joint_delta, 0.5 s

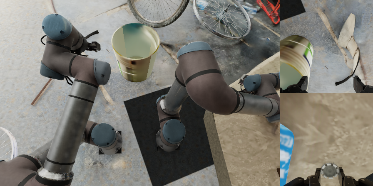R joints 3 -86 112 -114 -76 -99, 225 -638 164, 24 6 -97, -22 98 0, 36. L joints 71 -127 111 -102 -81 -15, 369 240 441, 49 0 -87, 1 100 0, 87. Camera -186 14 1043, 45 -3 -89, -5 -100 1

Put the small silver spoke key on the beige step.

R501518520462500500464
